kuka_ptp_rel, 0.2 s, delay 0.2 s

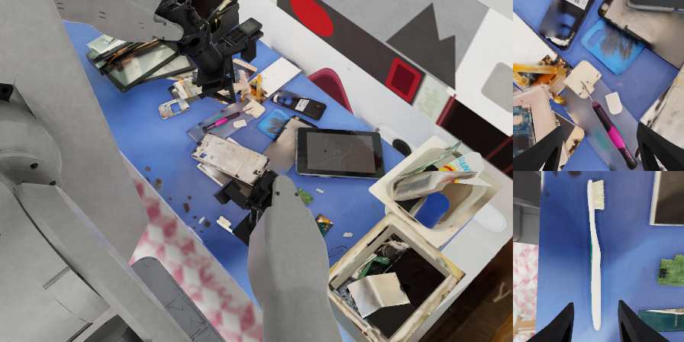R joints -6 -56 47 127 32 -47 73, 299 -157 78, -1 16 -99, 99 13 2, 37. L joints 33 57 -63 -112 71 52 -15, 490 147 100, 30 -33 -90, -66 -75 5, 61. Camera 46 -424 939, 35 38 -86, 74 -67 0

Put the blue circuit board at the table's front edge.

R: PTP_REL {A1 0.08, A2 -0.10, A3 -0.07, A4 0.03, A5 -0.10, A6 0.05, A7 -0.12}
R: GRIP(36.2)
L: PTP_REL {A1 4.30, A2 1.93, A3 -4.79, A4 1.58, A5 2.57, A6 0.51, A7 0.15}
L: GRIP(60.9)
